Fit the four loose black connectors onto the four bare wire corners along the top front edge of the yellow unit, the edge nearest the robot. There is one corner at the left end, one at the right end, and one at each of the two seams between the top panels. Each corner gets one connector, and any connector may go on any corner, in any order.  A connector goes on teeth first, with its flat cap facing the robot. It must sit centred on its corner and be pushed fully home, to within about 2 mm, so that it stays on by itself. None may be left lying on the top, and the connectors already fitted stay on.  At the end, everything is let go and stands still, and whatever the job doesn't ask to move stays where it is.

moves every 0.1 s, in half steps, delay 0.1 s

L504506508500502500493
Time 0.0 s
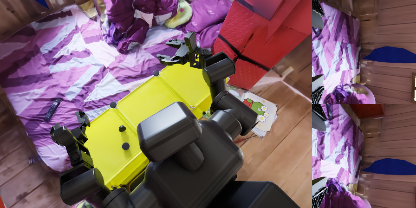C567 R503685408418529549552502585082e585707318 L399686317447530579583499556082e467710216

L507512515497504500493
L539536521488510499491
L569550527482516497493e479492478
L593560522477518491493e483496496
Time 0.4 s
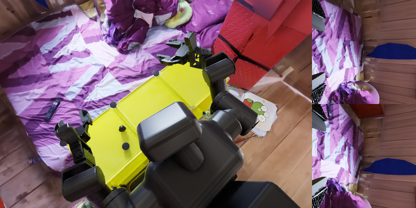C567 R503685408418529549552502585082e585707318 L404690320451534580585501552075e466710215

L598566513475518487495
L590550508477514484494
L580544501478510482495
L575548487473508476493
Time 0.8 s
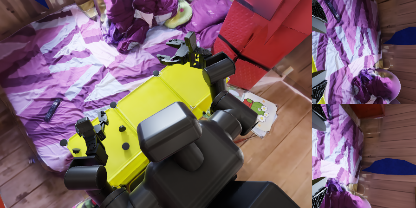C567 R503685408418529549552502585082e585707318 L422702323463550578590500543068e463710217

L585556480468508470495e416470494
L596560472462508463493e400458475
L598568462456506459495e396450470
L593574455453502459493e393438468
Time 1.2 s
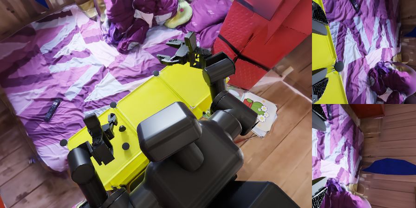C567 R503685408418529549552502585082e585707318 L436709320475568569591492541061e451705217

L578564462460500467495
L556544473469498478500
L545532478473498486500e423434502
L526520484482498494500e442448506
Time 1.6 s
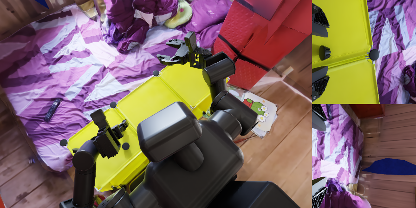C567 R503685408418529549552502585082e585707318 L451720313492587549587482546056e434694213

L517512490490500497500
L510504497
Le490490500
Le491490499
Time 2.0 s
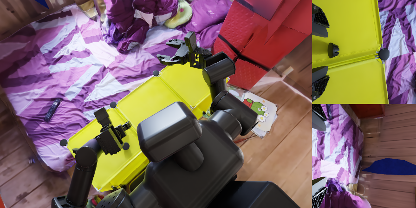C567 R503685408418529549552502585082e585707318 L454723312494590543587483547056e427688214

hold
hold
hold
L502514501
L503528502
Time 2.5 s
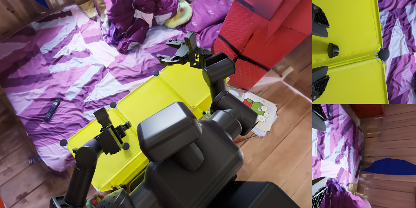C567 R503685408418529549552502585082e585707318 L454723312494590543587484547056e426687213

L503546502498502499500e491488496
L505556506e487486498
L495552507496500502500
L498542506
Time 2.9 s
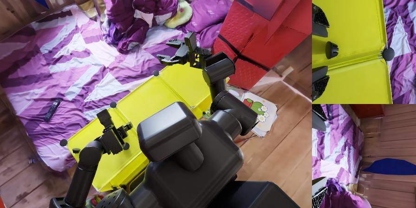C567 R503685408418529549552502585082e585707318 L454731313494590543587483546056e426686212

L500526507
L500518503e490490503
L502508501e489488502
L496504499
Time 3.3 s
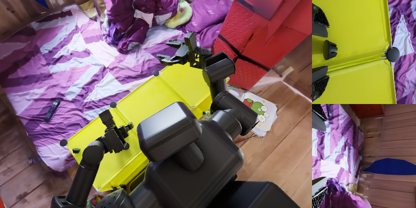C567 R503685408418529549552502585082e585707318 L455736314495590542587483546056e426686213

hold
hold
L496502499500500500469
L494502501500500500469
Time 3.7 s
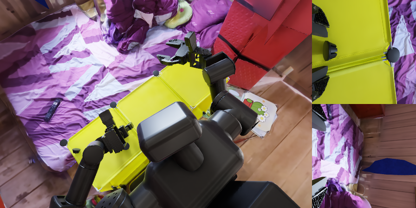C567 R503685408418529549552502585082e585707318 L455736314495590542587483546053e425686213

L494502501500500500475
L497502500500500500486
L498502499500500500486
L498502499500500500486
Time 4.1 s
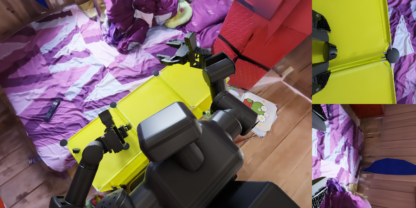C567 R503685408418529549552502585082e585707318 L454737314495590542587483546039e425685213

hold
hold
L498492499
L498482499
L495456494506500499490
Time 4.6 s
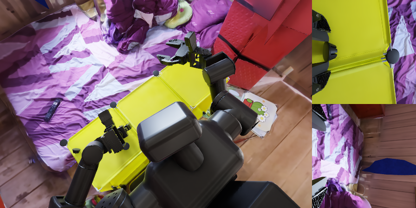C567 R503685408418529549552502585082e585707318 L454736314495591542587484547039e424684212

L493432490512502496490
L480426456523504492490e471412399
L473432427531504488490e476350341
L462460405523498492490
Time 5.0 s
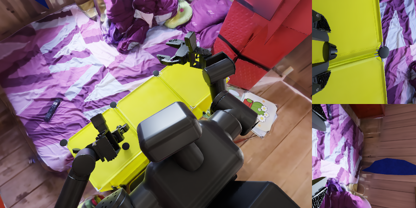C567 R503685408418529549552502585082e585707318 L452723309501585553587472542039e421671201

L471480403517498490490
L472496397514496488490
L469502388514494488490e540248502
L472510367512490486490
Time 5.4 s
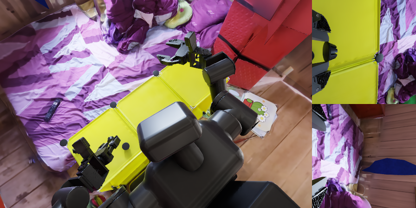C567 R503685408418529549552502585082e585707318 L445717292507574567583458538039e422623181

L474508364514484488490
L485510362510480493490
L494514363506478495490
L502520366504476498490
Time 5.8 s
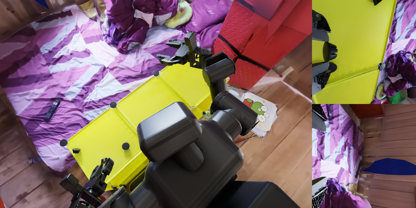C567 R503685408418529549552502585082e585707318 L441718267504565576576449540039e431601180

L504526366502474501490
L507542373499474502490
L504558377498476503490
L493570409499480504490
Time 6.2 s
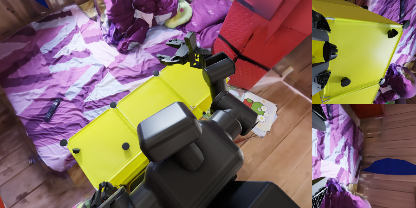C567 R503685408418529549552502585082e585707318 L440724242490564576570450551039e434606176

L487576435501482506490
L486556471503488507490
L491538489502494504490
L492514501
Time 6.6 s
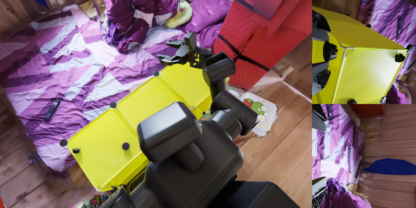C567 R503685408418529549552502585082e585707318 L438736230479563575567453558039e431621170

L496504502
hold
hold
L495502507
L493506510
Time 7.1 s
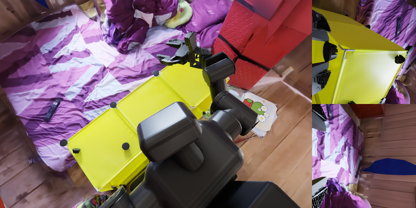C567 R503685408418529549552502585082e585707318 L437738230478563575567453558039e431624170

L491506513502498501490
L492506514
L492502511
L490496507
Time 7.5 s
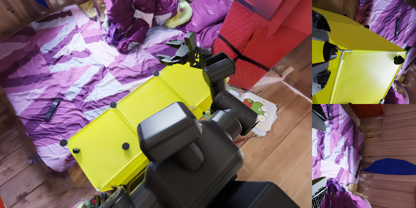C567 R503685408418529549552502585082e585707318 L436739232478562575566453558039e431625170

L490492507
L490492507
L490496510
L492498511
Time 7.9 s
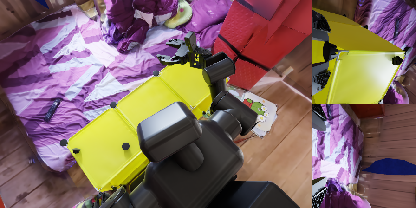C567 R503685408418529549552502585082e585707318 L434738233478562575566453559039e431624170

L490498515
L488498516
L486498517
L485496514
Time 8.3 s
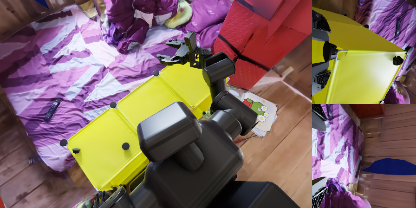C567 R503685408418529549552502585082e585707318 L433739234479563575566453558039e431623170

L486496512
L490496510
L490496510
L490496510
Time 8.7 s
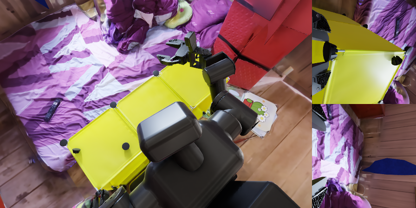C567 R503685408418529549552502585082e585707318 L432739236478563575566453558039e431623170

L490496510
L490498510
L491498509
L491498509
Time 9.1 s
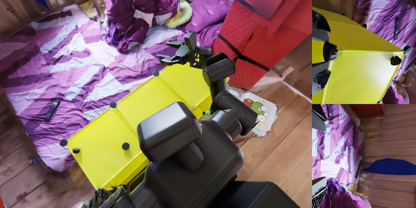C567 R503685408418529549552502585082e585707318 L432739237478563575566453558039e431623170

L490498510
L500500500500500500490
hold
hold
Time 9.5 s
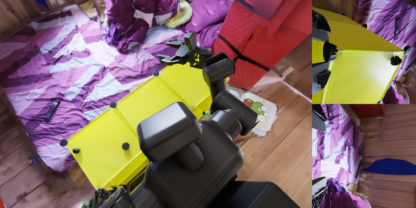C567 R503685408418529549552502585082e585707318 L432739237478563575566453558039e431623170

hold
L500500500
L501500498503498502490
hold
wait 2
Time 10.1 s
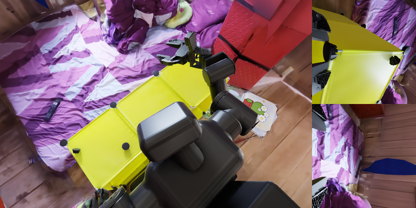C567 R503685408418529549552502585082e585707318 L432739237477561576566453558039e431625170

hold
L498500503
L495500507
L497500505500500500517
L498500503500500500517
L498500503500500500514
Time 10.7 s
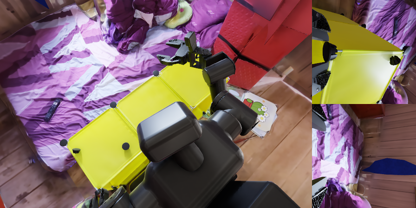C567 R503685408418529549552502585082e585707318 L431739237477562575567453558045e431624170

L499500502500500500506
hold
hold
hold
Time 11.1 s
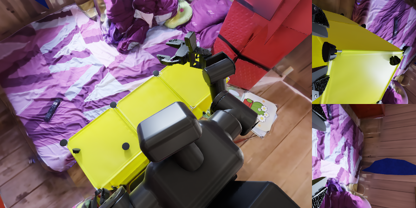C567 R503685408418529549552502585082e585707318 L431739237477562575567453558055e431624170

hold
L502494494
L505488486
L511476471502502501500
L518466461500506503500
L515460469502524521500
